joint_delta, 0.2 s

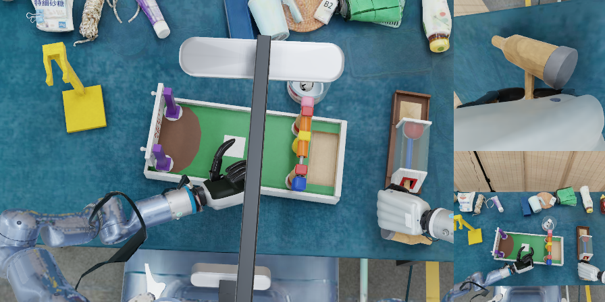R joints 39 -57 -17 -81 -131 54 -30, 276 -363 44, 21 -40 -89, 8 92 -39, 11, tips -5 99 109, -22 107 140, -25 79 89, -39 79 74, -58 82 68. L joints -35 -106 -17 -71 131 42 135, 377 -4 128, 97 -13 20, -3 -89 -45, 36, tips 4 93 124, 24 123 145, 24 77 86, 39 75 74, 56 75 66. Camera 32 7 1244, 28 2 -96, 6 -100 0

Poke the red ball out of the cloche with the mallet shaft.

R515491498526497508523489t500500500m500500500 L500500500500500500500507t500500500i500500500
